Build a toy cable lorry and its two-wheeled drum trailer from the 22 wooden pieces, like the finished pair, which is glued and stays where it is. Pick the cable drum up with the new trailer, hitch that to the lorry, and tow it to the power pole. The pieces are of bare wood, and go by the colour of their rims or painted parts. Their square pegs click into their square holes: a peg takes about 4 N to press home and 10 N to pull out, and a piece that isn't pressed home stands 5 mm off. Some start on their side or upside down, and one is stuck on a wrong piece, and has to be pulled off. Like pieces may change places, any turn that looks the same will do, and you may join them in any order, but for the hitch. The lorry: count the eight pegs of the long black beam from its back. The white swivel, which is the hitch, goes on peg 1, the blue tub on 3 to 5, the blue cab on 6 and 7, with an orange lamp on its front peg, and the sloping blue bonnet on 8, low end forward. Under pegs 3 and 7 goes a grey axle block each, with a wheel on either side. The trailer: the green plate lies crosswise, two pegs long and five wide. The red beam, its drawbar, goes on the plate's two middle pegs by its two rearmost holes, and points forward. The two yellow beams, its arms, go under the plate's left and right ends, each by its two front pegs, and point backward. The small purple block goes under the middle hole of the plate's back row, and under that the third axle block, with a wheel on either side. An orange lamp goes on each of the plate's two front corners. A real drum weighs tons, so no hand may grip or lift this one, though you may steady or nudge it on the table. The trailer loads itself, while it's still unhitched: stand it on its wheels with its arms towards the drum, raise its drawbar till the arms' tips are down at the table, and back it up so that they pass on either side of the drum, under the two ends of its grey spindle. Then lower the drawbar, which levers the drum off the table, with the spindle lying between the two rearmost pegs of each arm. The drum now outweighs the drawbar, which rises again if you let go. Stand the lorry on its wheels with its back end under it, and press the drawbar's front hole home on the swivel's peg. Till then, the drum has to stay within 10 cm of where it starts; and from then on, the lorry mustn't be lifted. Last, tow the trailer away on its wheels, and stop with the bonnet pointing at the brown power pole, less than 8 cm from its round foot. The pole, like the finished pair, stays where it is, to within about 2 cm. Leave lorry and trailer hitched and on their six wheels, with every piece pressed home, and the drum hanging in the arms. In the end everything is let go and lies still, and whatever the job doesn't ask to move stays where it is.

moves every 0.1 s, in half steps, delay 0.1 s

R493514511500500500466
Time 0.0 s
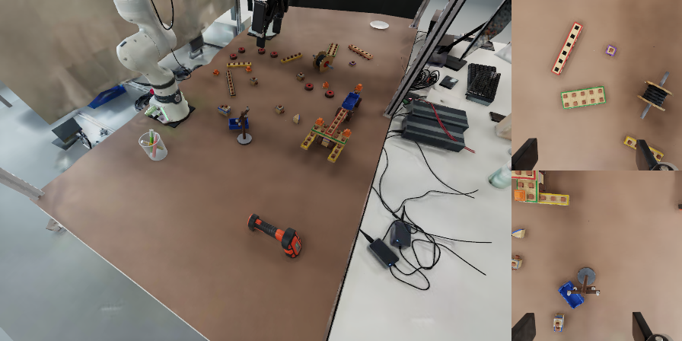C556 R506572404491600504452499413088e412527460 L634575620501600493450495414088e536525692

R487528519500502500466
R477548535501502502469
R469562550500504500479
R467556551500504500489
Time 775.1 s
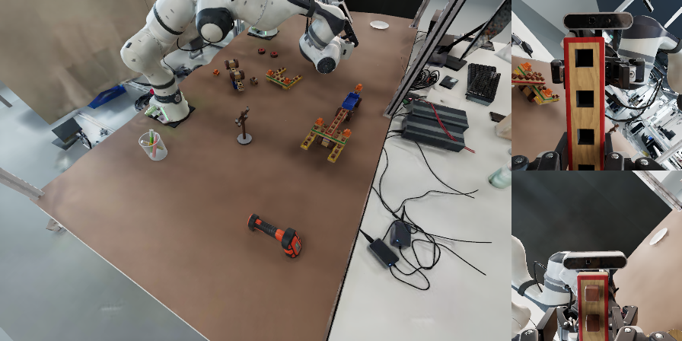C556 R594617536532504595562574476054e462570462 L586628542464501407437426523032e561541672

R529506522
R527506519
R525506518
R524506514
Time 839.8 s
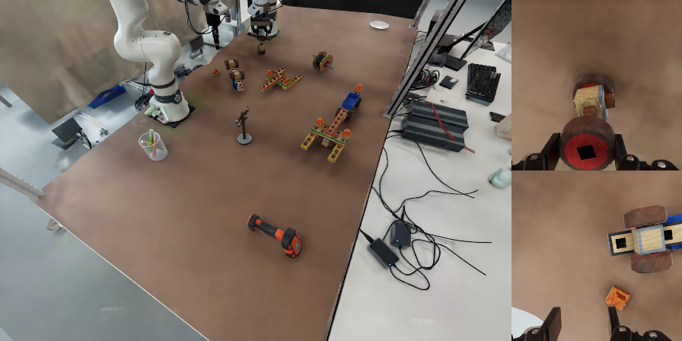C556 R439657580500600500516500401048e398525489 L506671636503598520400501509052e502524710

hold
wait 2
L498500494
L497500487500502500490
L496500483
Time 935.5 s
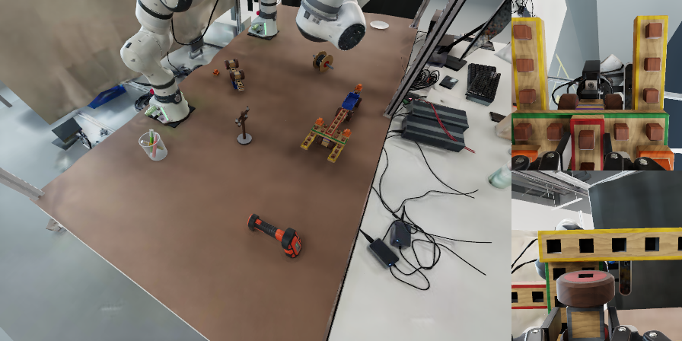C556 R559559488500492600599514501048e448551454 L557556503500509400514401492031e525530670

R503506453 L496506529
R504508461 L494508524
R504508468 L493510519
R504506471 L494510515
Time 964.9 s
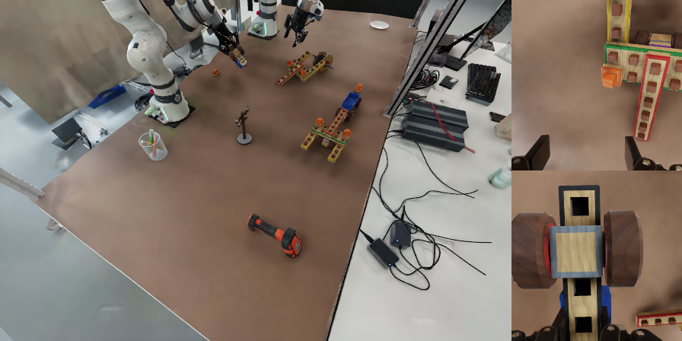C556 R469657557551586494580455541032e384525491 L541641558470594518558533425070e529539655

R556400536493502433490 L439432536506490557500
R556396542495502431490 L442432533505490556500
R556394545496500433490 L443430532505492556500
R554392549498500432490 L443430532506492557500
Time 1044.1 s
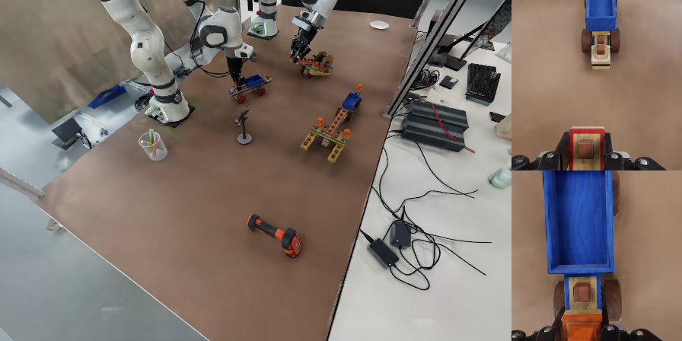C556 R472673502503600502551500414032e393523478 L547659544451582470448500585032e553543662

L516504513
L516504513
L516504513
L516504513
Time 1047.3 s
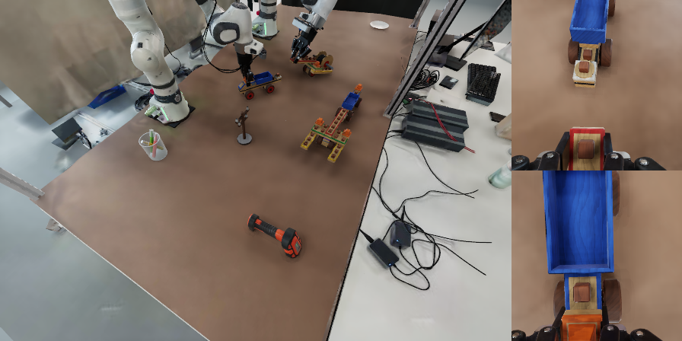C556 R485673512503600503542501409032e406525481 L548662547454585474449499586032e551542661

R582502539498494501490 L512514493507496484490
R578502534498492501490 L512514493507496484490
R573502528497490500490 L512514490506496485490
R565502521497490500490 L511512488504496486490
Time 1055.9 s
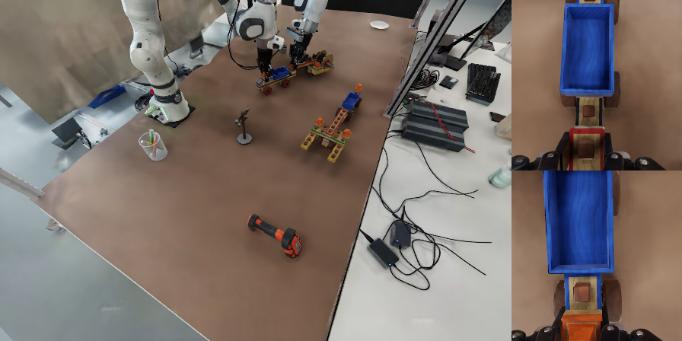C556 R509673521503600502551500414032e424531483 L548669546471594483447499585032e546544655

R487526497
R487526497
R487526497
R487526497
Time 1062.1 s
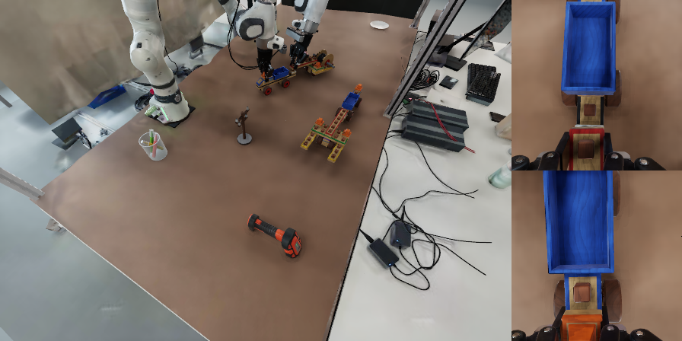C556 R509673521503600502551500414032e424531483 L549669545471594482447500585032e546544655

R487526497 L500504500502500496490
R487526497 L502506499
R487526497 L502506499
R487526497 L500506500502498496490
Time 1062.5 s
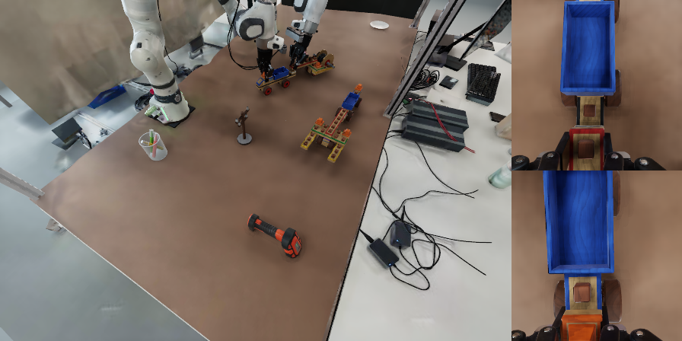C556 R509673521503600502551500414032e424531483 L549670545472595483448500585032e546544655

R487526497 L500506500505496496490
R487526497 L500506500505496496490
R487526497 L500504500
R487526497
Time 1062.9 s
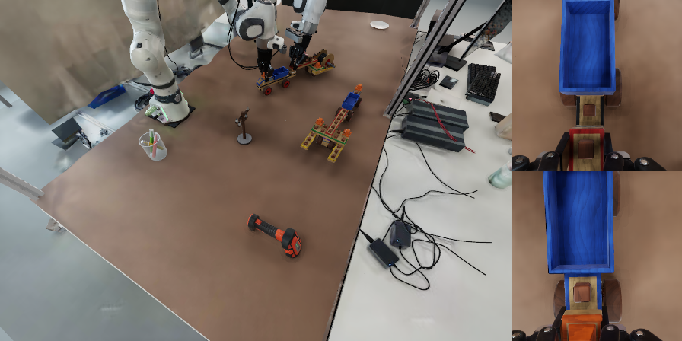C556 R509673521503600502551500414032e424531483 L549670545474595484448500585032e545544654

R487526497
R487526497
R487526497
R487526497
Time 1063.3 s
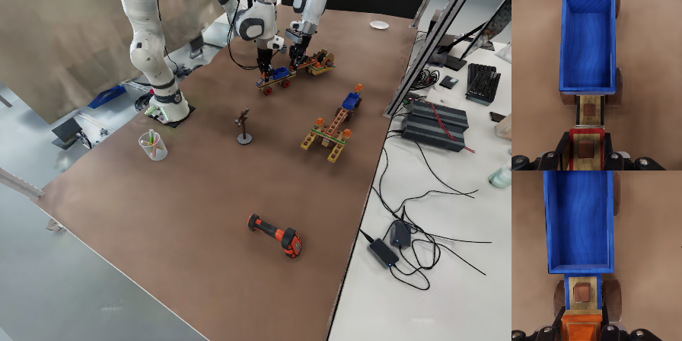C556 R509673521503600502551500414032e424531483 L549671545474595484448500585032e545544654

R487526497
R487526497
R487526497
R489526499 L500502503
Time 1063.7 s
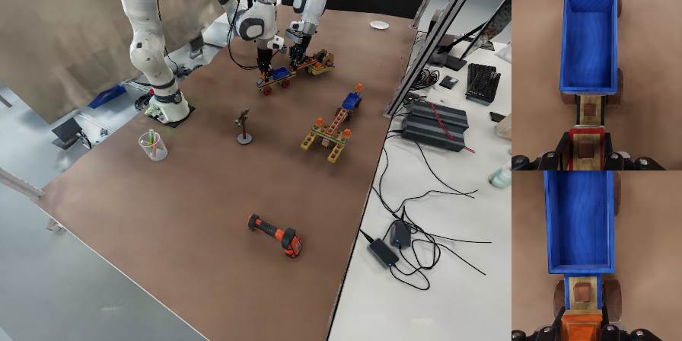C556 R509673521503600502551500414032e424531483 L549671545475595484447500585032e545545654

R489526499 L500504503
R487526497 L500506503
R489526499 L500508503
R489526499 L500510503
R489526499 L500512503
R487528497 L499518506
R487530497 L499522506502500499490
R487530497 L499528508
R486532499 L499532508503500497490
R486534499498502504490 L499536511
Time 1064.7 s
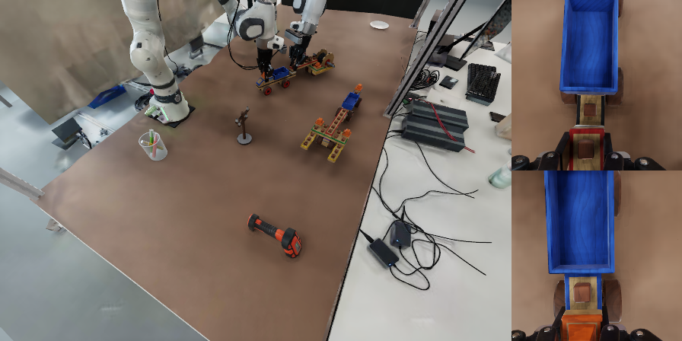C556 R509673521503600502551500414032e424531483 L549671545475596484446500584032e545545654

R485534497 L497540513504500499490
R485536497 L499544514504502499490
R485538497 L499546514506502498490
R485538497 L498548517506502498490
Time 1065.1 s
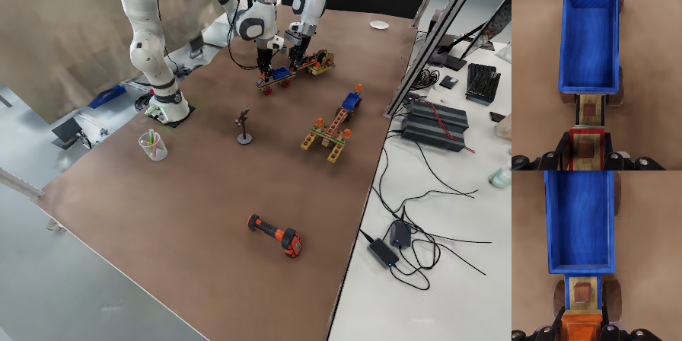C556 R509673521503600502551500414032e424531483 L549672545476596485446500584032e545545653

R485540497 L497552518506502498490
R485540497 L497552518507502499490
R485540497 L497552518506502501490
R485540497 L497552518506502501490
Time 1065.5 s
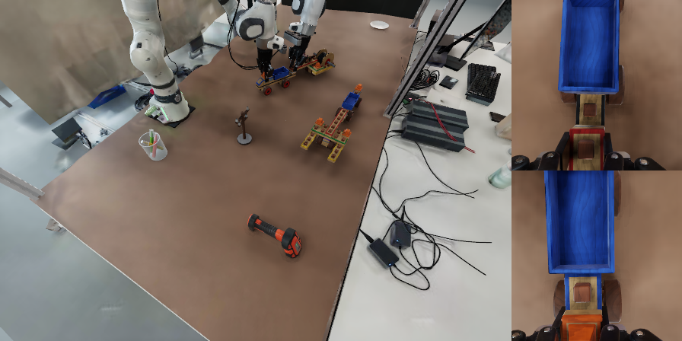C556 R509673521503600502551500414032e424531483 L549672545478596485446500584032e544545653

R485540497 L497552518506502501490
R485540497 L497552518506502501490
R485540497 L497552518506502501490
R485540497 L497552518506502501490
R485540497 L497552518506502501490
R487532497 L499540514
R492522499500502503490 L498528510503500500490
R496514498498500501490 L498514504
R500504500 L500502500500500500490
R500504500
R500504500
R501504502 L500504500500500500514
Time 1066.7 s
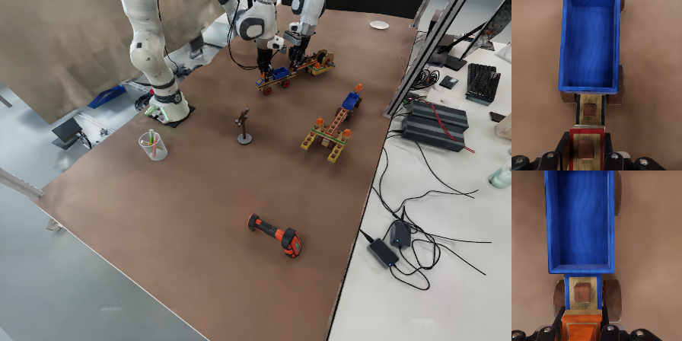C556 R508673521502600502552500414032e424531483 L549672544478596486446500584032e544545653

R501504502 L501504502500500500514
R501504502 L501504502500500500514
R501504502 L501502502500500500508
R501504502
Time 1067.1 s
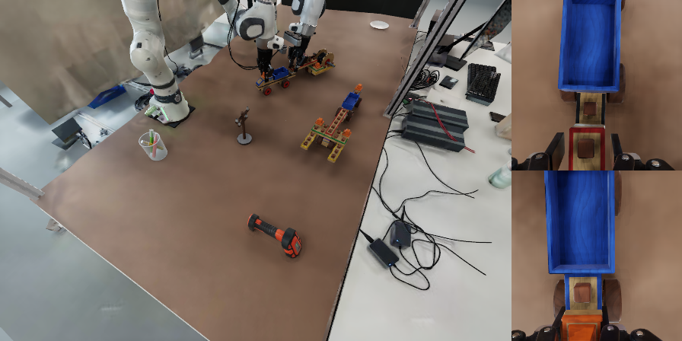C556 R508673521502600501552500414032e424531483 L549673545478597486445500584046e544545652

R501504502
R501504502 L497496500
R501504502 L497496500
R501504502
R501504502
R501504502
R501504502
R501504502
R501504502 L500478503
R501504502 L500460503
R501504502 L500444503
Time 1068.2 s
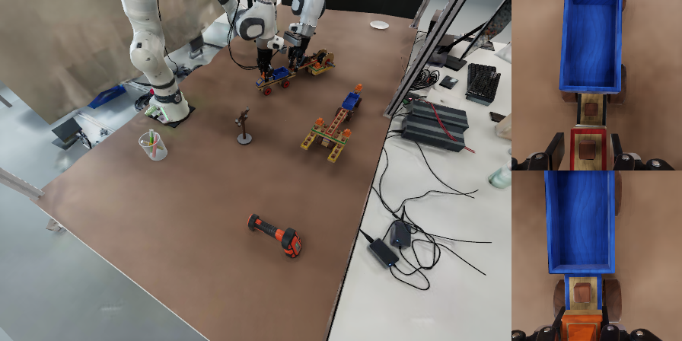C556 R508673521502600501552500414032e424531483 L549672544478596485445501584046e543545653

R501504502 L498438507
R501504502 L495442512
R501504502 L492450515505500503500
R501504502 L490460516507500505500
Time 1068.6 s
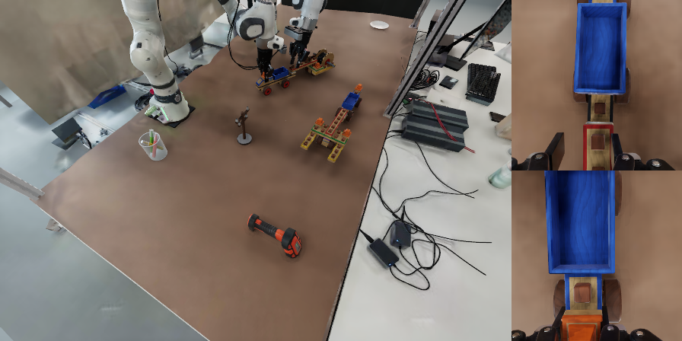C556 R508673521502600501552500414032e424531483 L550665543480597483446503584046e542543655

R501504502 L490468516505498506500
R501504502 L489472515505498506500
R501504502 L489474515505498506500
R501504502 L490474516507500505500
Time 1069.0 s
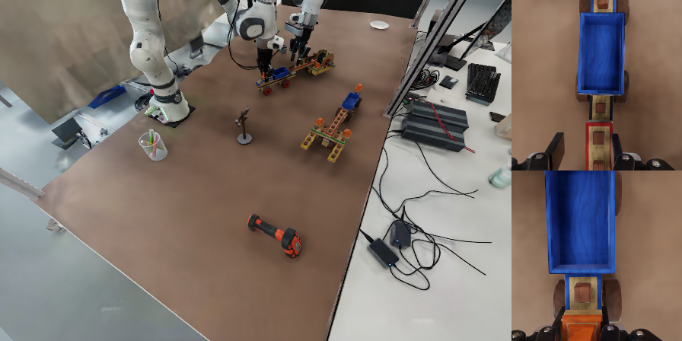C556 R508673521502600501552500414032e424531483 L550661543480597483446503584046e541541657

R501504502 L490476516507500505500
R501504502 L492480515507500505500
R501504502 L492486515505500506500
R501504502 L492490515505498506500
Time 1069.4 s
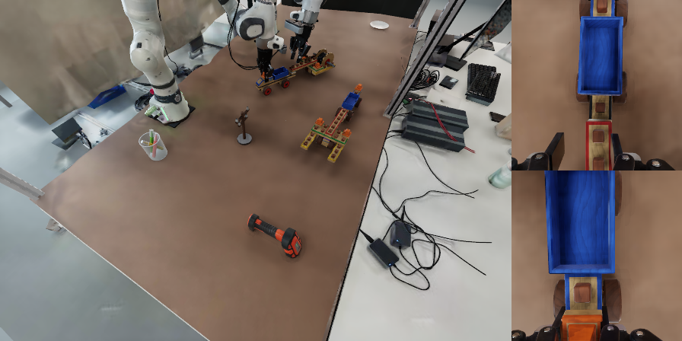C556 R508673521502600501552500414032e424531483 L550659543480597484446503584046e541540657

R501504502 L492492515505498506500
R501504502 L492492515505500506500
R501504502 L493492514
R501504502 L496492508
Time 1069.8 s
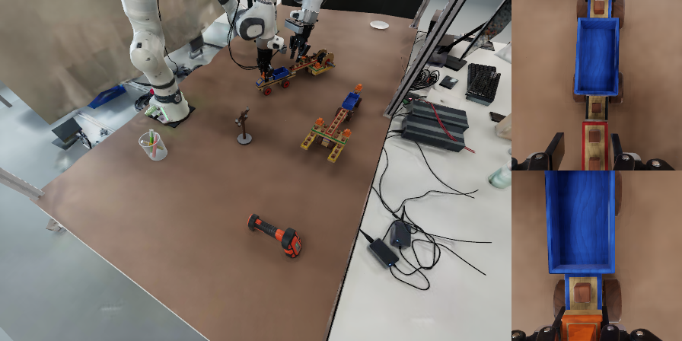C556 R508673521502600501552500414032e424531483 L549658544479597485446501584046e540540658

R501504502 L497496503
R501504502
R501504502
R501504502
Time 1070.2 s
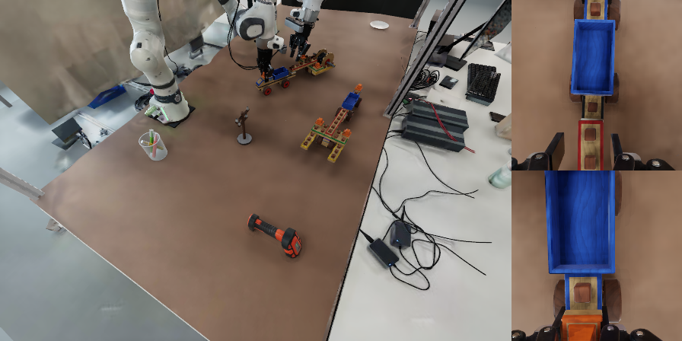C556 R508673521502600501552500415032e424531483 L549657545477596486445500584046e541539659

R501504502
R501504502
R501504502
R501504502 L502486499
R501504502 L502470499
R501504502 L502442509
R501504502 L503418519
R501504502 L501426520
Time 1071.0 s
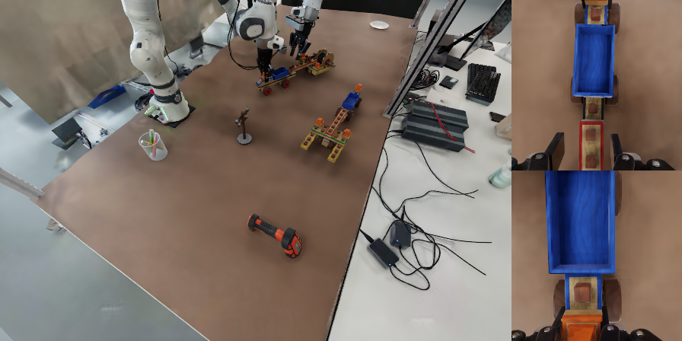C556 R508673521502600501552500415032e424531483 L549654545477596486445499584046e540538660

R499506496502496499490 L503428541
R494506490502492499490 L503436560
R490506485502488499490 L506442576
R482508476502484499490 L506446591
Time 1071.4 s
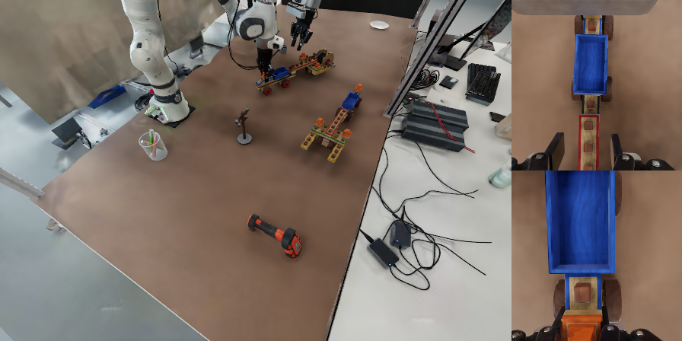C556 R508673521502600501553500415032e424531483 L549643548476596485445499584046e537534666

R476508465502480499490 L507446601
R475508464502482499490 L503458591
R468508456502480499490 L503462588
R465508449502476499490 L502464587
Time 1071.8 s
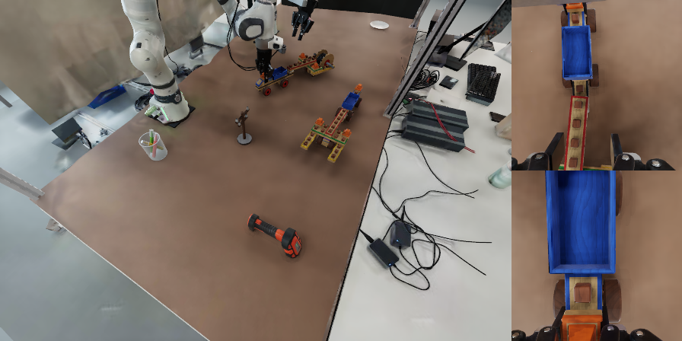C556 R507673519502600501560500420032e423531483 L550635558476596486446499584046e532529675

R464508444503474497490 L503470578
R464508441503474497490 L505474569
R467508439505474496490 L505484550
R469508438505472496490 L504492533
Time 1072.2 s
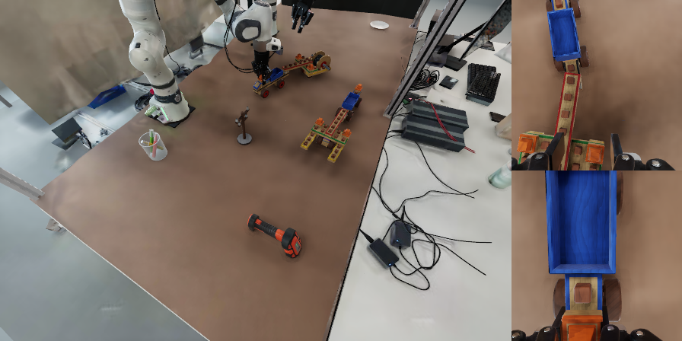C556 R503673512500600500571500430032e420529481 L550630568476596486446499584046e527525683

R472508435505472496490 L504500523
R473508434505474496490 L503504516
R476508431505474496490 L503504513
R477508428505474493490 L505502512
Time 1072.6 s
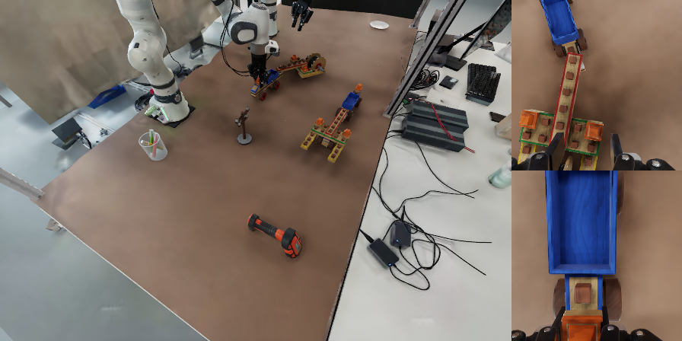C556 R499673506499600501579501439032e417528480 L550630569477596486446499584046e526525685

R478508424505474493490 L505500509
R500500500500500500490 L500500500500500500500
R500500500500500500490 L500500500
R504498507
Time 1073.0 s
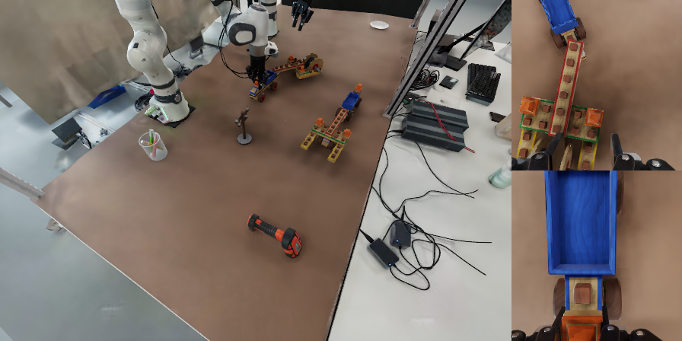C556 R498673503498600501583502444032e416527479 L551630571477596486446499584046e525525685

R504498507
R502498506
R501500494500502497490
R497502484503500495490 L497500497499500498500
R497504474505498493490
R495506465506496492490
R489506446506488492490
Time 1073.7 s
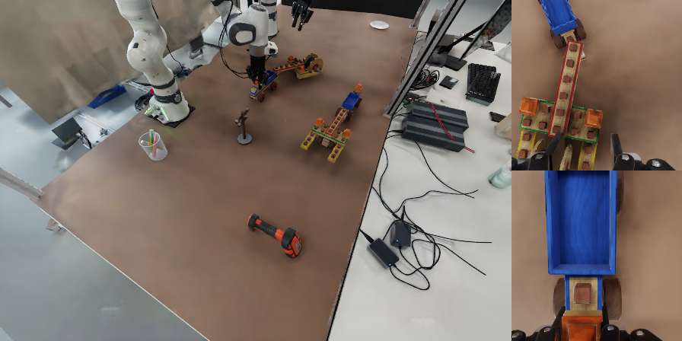C556 R498673503498600501583502444032e415527479 L551630571477596486446499584046e525525685

R484506430505482491490
R483506418504478492490
R484506409504476492490
R489506405504476492490
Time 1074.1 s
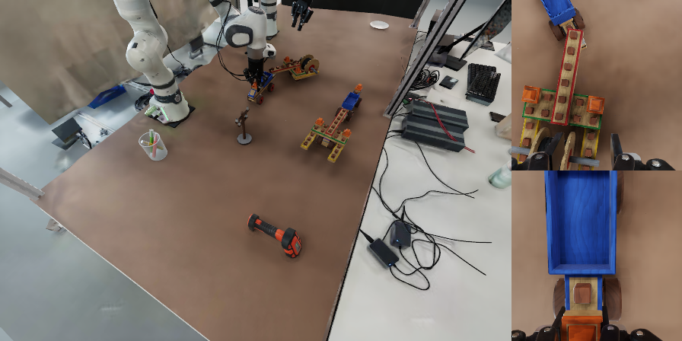C556 R495673497497600502588503452032e413526478 L550630571477596486446499584046e525525685

R490506404505476491490
R493506407505478491490
R494506411505480491490
R496506417502482490490
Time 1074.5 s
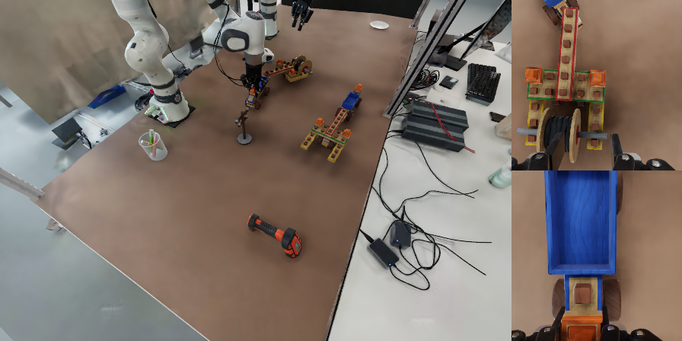C556 R492673485497600502593504463032e410525476 L551630570477596486446500584046e525524686

R497506422502484490490
R499504428502486490490
R502504431502488490490
R503504435502492490490
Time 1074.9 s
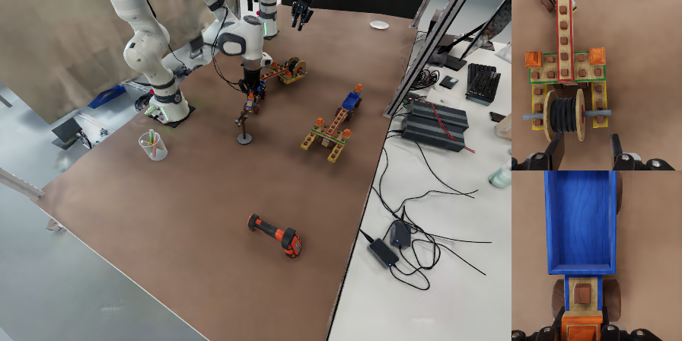C556 R490673476497600502596504471032e408525474 L551630570477596485446500584046e525524686

R504504439502494490490
R504504445502496490490
R505504449502498490490
R506504461502500490490
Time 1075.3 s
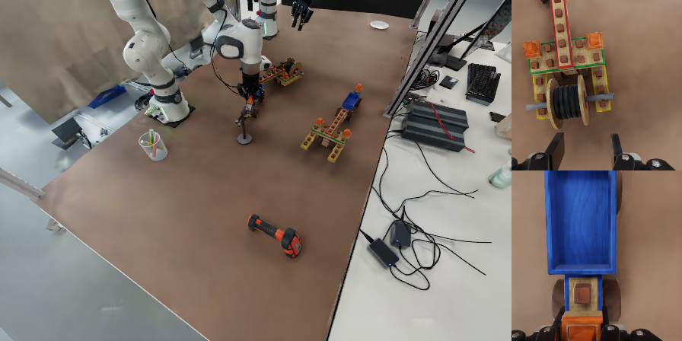C556 R489673469496600503597504474032e408525473 L551630570477596485446500584046e525524686

R507504465502500490490
R508504470502500490490
R508504472502500490490
R507504471502500490490
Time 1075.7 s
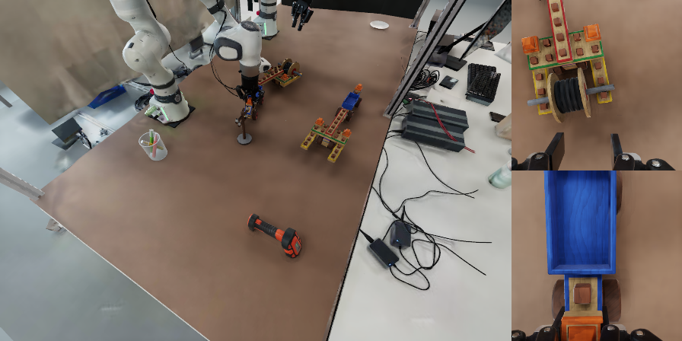C556 R488673465496600503597504475032e407525472 L551630570477596485446500584046e525524686

R507504471502500490490
R508504472502500490490
R507504474502502490490
R508504478502502490490
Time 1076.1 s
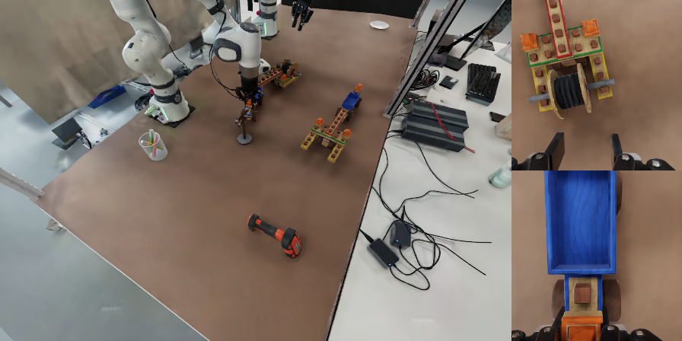C556 R488673463496600503597504475032e407525472 L551630570477596485446500584046e525524686

R509504482502502490490
R510504484502502490490
R510504487502500490490
R511504488502500490490
